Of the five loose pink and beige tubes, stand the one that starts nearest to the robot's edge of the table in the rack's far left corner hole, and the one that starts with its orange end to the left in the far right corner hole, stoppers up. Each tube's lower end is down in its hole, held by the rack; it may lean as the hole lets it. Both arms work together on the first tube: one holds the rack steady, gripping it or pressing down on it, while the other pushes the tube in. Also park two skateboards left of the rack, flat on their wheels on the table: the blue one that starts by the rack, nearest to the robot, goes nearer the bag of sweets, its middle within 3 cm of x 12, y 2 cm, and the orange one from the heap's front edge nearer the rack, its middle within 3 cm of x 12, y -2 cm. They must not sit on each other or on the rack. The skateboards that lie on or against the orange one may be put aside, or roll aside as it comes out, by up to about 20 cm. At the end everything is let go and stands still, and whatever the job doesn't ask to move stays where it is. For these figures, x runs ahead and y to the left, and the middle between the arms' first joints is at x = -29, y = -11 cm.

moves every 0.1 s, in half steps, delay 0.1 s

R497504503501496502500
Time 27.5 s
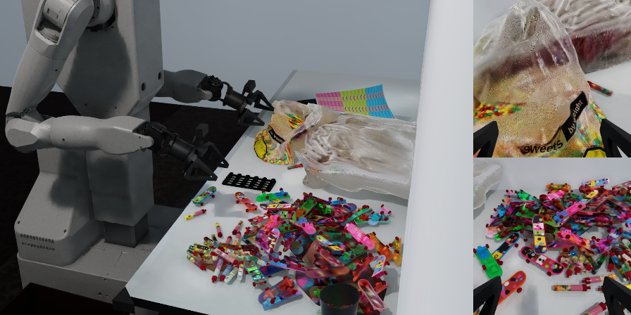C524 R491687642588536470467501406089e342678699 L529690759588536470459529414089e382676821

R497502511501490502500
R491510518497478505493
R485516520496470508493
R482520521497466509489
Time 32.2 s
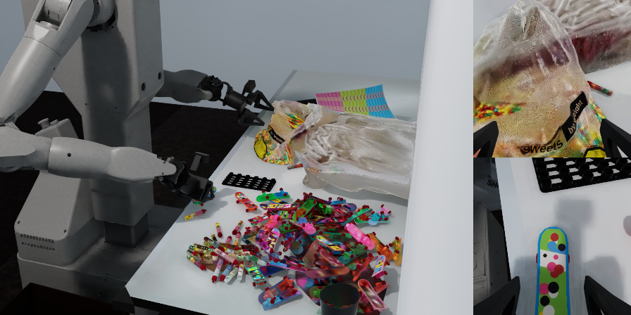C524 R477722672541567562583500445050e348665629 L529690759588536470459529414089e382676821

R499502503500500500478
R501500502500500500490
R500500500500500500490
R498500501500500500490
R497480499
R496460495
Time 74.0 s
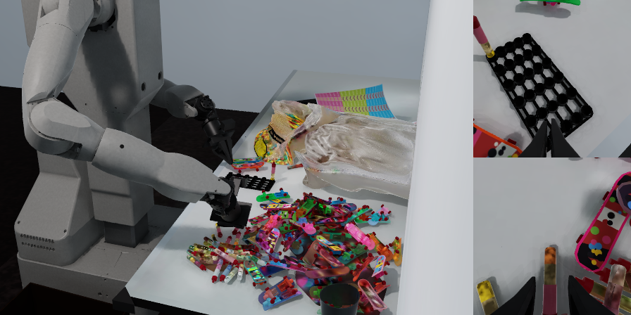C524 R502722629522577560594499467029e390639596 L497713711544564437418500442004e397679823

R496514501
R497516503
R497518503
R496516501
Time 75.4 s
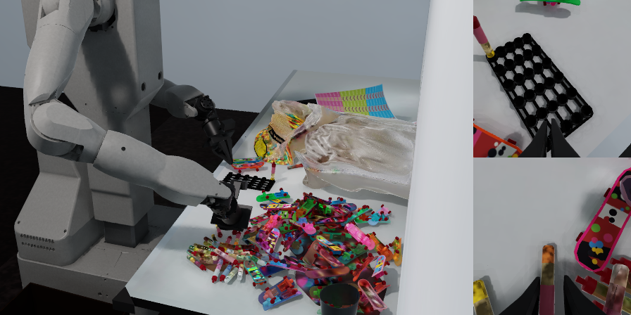C524 R502724629522576561595498468018e391640596 L497713711544564437418500442004e397679823

R500502500500500500493
R500502500500500500494
R500502500500500500495
R500502500500500500495
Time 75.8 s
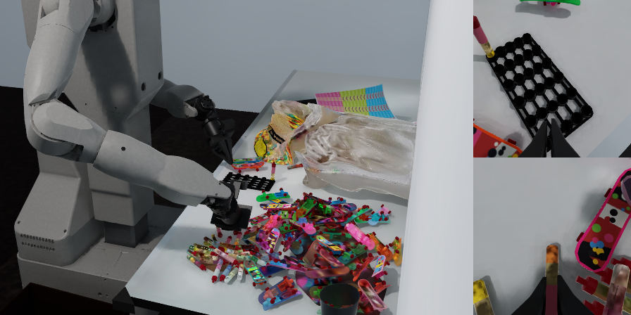C524 R502724629522576561595498468009e390639596 L497713711544564437418500442004e397679823

R500502500500500500495
R500462500500500500504
R500422500
R497432499
R504460488
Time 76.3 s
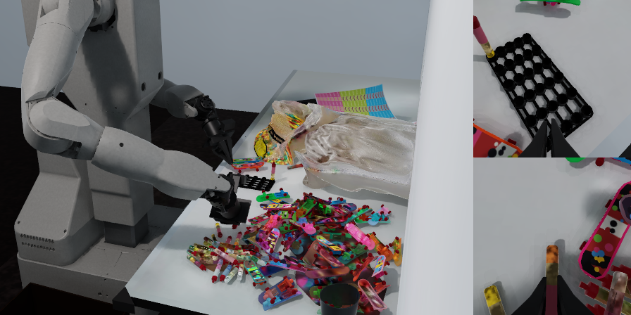C524 R502718631521576561595499468009e389638595 L497713711544564437418500442004e397679823

R501490491
R496500506
R496500508
R497498505
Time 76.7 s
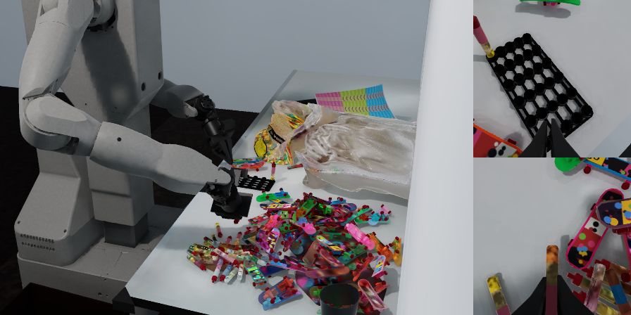C524 R503715628523577560595497468009e388635593 L497713711544564437418500442004e397679823

R497498503
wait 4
R503494501497496497500
R504490505494492496500
R506480513488484489500
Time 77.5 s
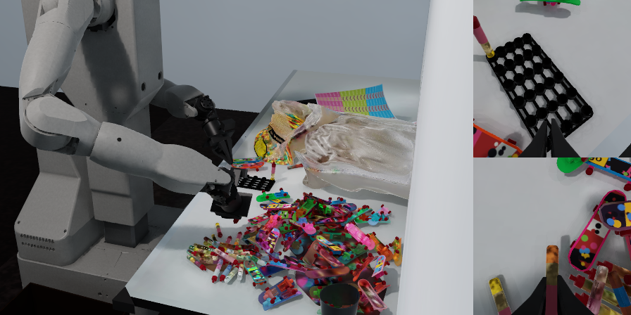C524 R502715629522577560595498469009e389635593 L497713711544564437418500442004e397679823

R510470518484476482500
R515462518482472478500
R515462514482470478500
R515464514482470478500
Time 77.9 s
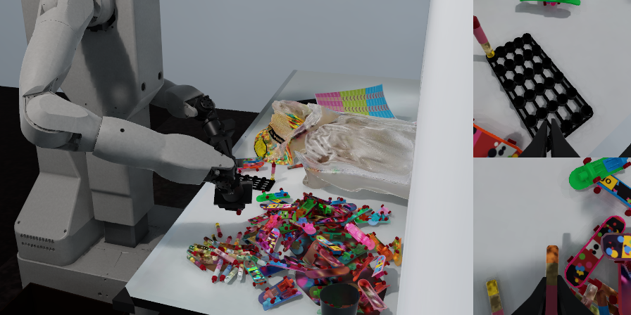C524 R503711633521580556598487483009e389634593 L497713711544564437418500442004e397679823

R515464518480472479500
R516468522480472479500
R515472527482470478500
R518478530482470478500
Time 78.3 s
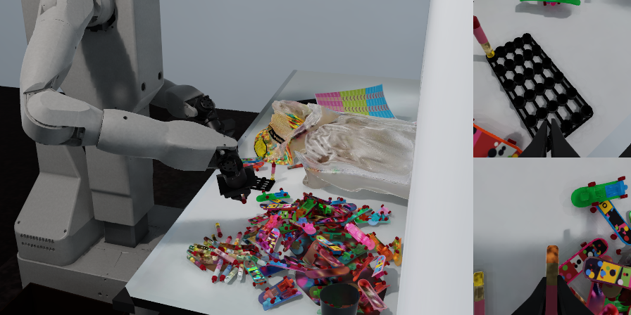C524 R506704637521585549595471509009e391631591 L497713711544564437418500442004e397679823

R520482535482470478500
R523484537482470478500
R524482540482470478500
R522482541482470478500
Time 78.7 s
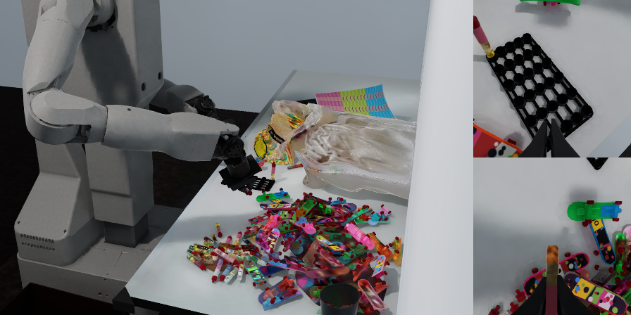C524 R509702642524588542586461532009e393631591 L497713711544564437418500442004e397679823

R521482539482470478500
R521482539482470478500
R521482539483470480500
R522482541483470480500
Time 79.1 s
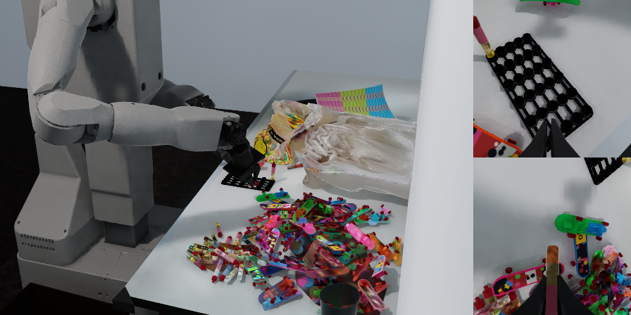C524 R513700648528589535572456554009e397632592 L497713711544564437418500442004e397679823

R523482539482470478500
R520486542482470478500
R518490540482470478500
R514496542483470480500
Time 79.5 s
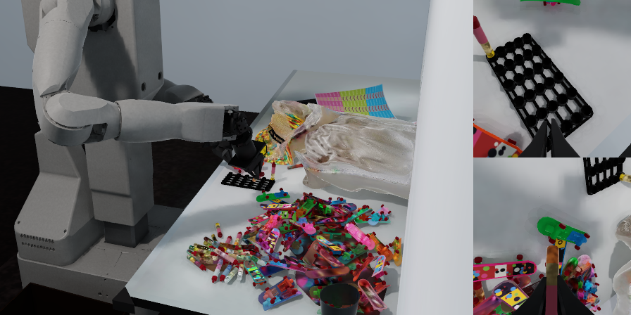C524 R516697655534589530552456573009e400633594 L497713711544564437418500442004e397679823

R513500544483470480500
R513502544482470478500
R511504545482470478500
R510504543481470481500
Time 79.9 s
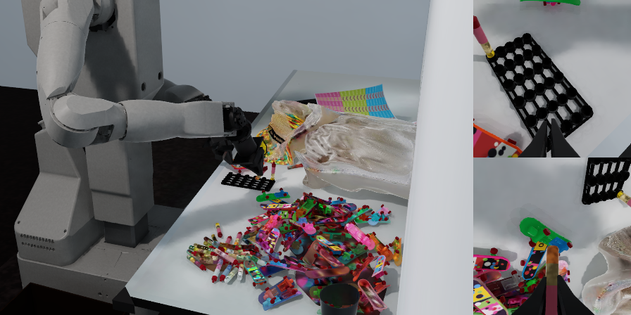C524 R519698663541588525530461587009e403635595 L497713711544564437418500442004e397679823

R510504543481470481500
R513502544483470480500 L506514494
R513502546483470480500 L513526487e517506494
R512502542483470480500 L513538489e519506494
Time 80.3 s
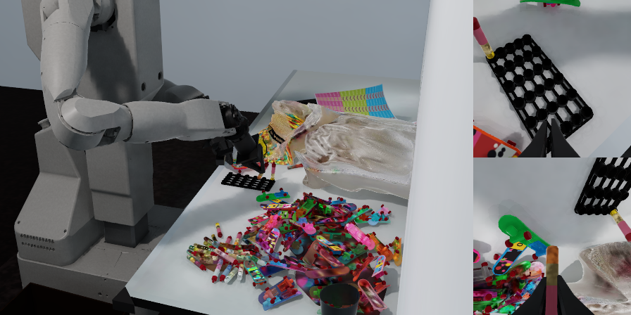C524 R520700670547585523509469595009e405637597 L497713711545563437418500442004e397679823

R513502544483468480500 L510538492
R512502542482470478500 L505532503
R514502542482470478500 L498528507
R512502542483470480500 L496518506
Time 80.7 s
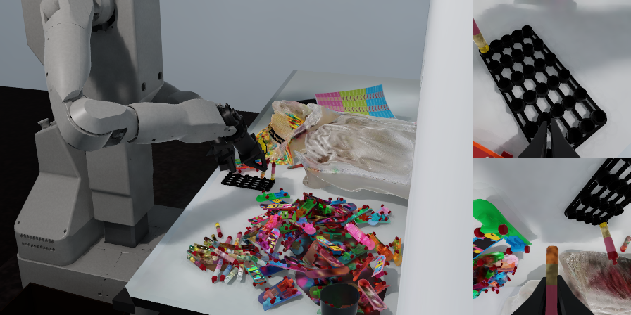C524 R522702678554581523482485597009e409638599 L499720710545563437419500442004e399680822

R514500542481472481500 L496516506
R513508534484476484500 L497512503
R509516528490482489500 L497508503
R507516515496490493500 L497508503
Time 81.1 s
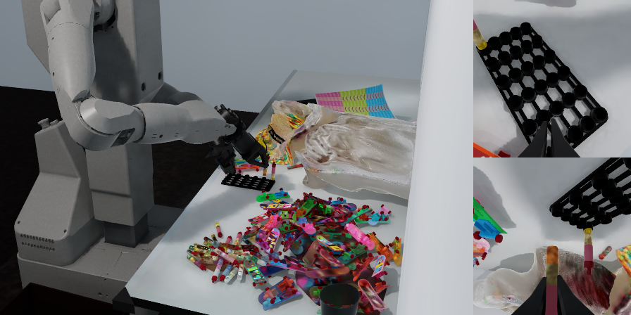C524 R523703686559577524465497594009e413639600 L499721710545562436419500442004e398680822

R506516504496496495500 L497508503
R504514501 L497508503
R504514499 L499508503
R503514501 L499506503
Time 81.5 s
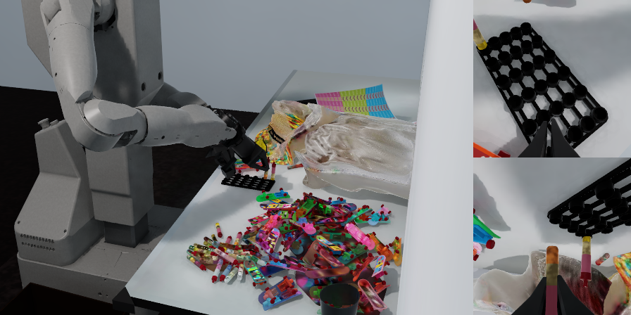C524 R524707687560576524461501592009e414640601 L499721710546562436419500442004e398680822

R503514501 L497506503
R499516503 L499506503
R499516503 L499504503
R499510504 L499504503
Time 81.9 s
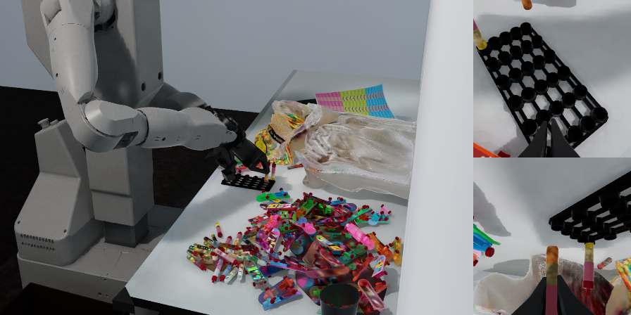C524 R525710687560576524461502592009e414641602 L499721710546562436419500442004e398680822

R501504502 L499504503
L499504503
hold
L499504503
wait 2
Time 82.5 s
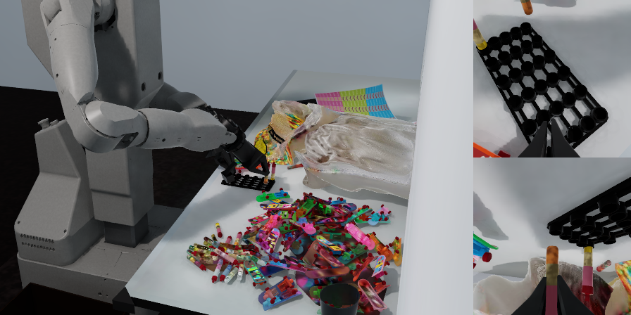C524 R524710687560576524461501592009e415641602 L499721710546562436419500442004e398680822

hold
R500500506
R499500511
R499506509
R497512505
R498516501
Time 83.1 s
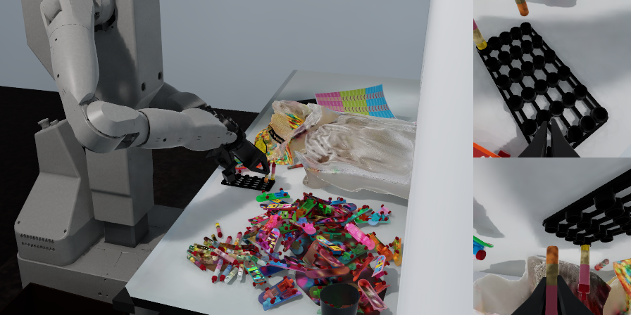C524 R525710689560576525460501592010e415641603 L499721710546562436419500442004e398680822

R497518499
R498516501
R499514503
R501516502
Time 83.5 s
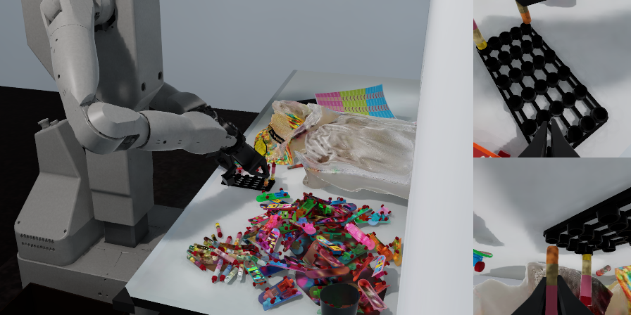C524 R525713688561576524461502592010e415642603 L499721710546562436419500442004e398680822

R503516503
R503514501
R499514503
R498514501
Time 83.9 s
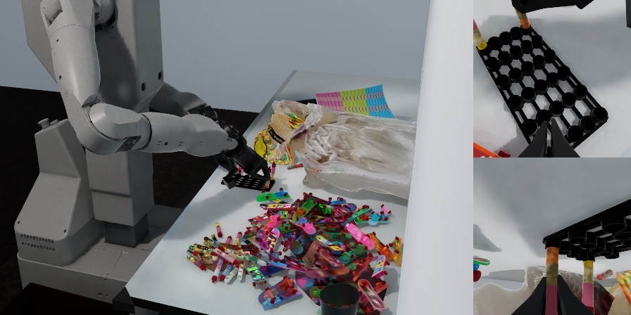C524 R525716689561576524461502592010e416643604 L499721710546562436419500442004e398680822

R498516501
R498516501
R496514501
R496514499
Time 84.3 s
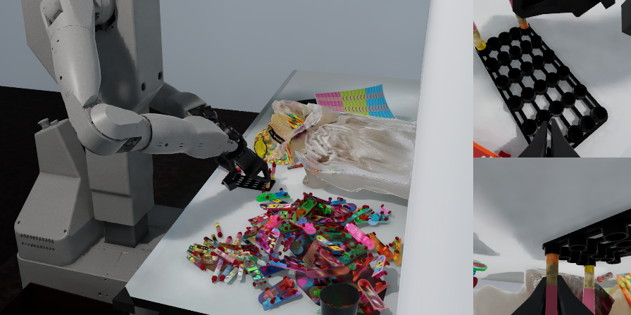C524 R526717689561575525461501592010e416644605 L499721710546562436419500442004e398680822

R493512498
R492512496
R492512496
R492512496
R492512496
R493510498
R495510497
R493510498499500503526
R495510497499500503526
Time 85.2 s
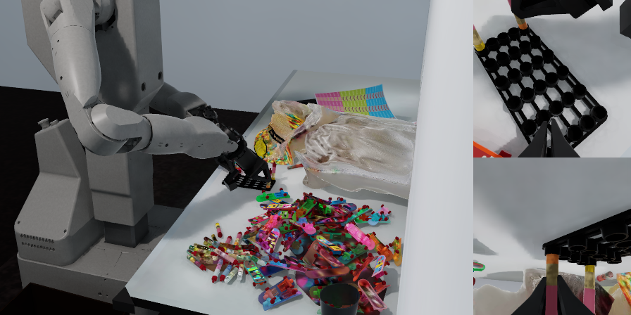C524 R526718689561575525461501592013e416644605 L499721710546562436419500442004e398680822

R495506497501500502518
R503492501
R506490500
R506492500
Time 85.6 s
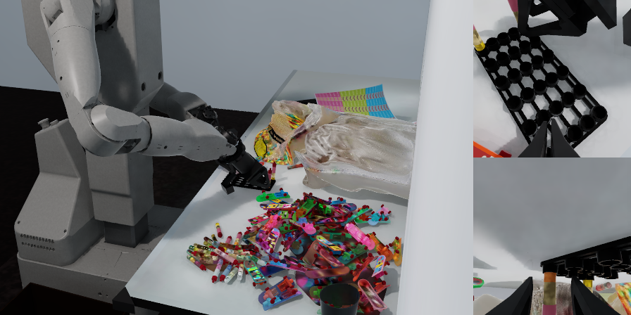C524 R524721689560576524461501592034e416645605 L499721710546562436419500442004e398680822

R504494501
R487478494500500500505 L501496497
R473464488500500500505 L503490495
R460448480500500500533 L503476495
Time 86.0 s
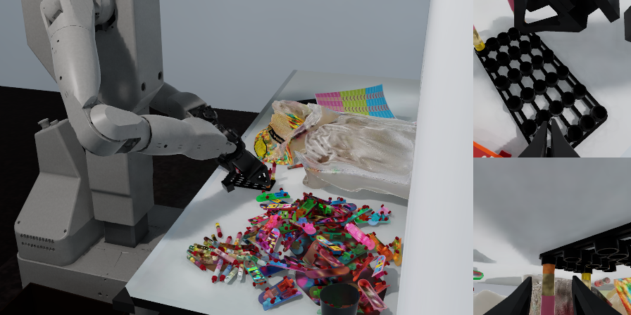C524 R524719689560576525460501592035e416644605 L499721710546562437419500442004e398680822

R456446470498502501530 L503462495
R465458476498502501518 L504460494
R467460484500500500526 L494436508494500496540
R463456485500500500524 L483414525494500496540
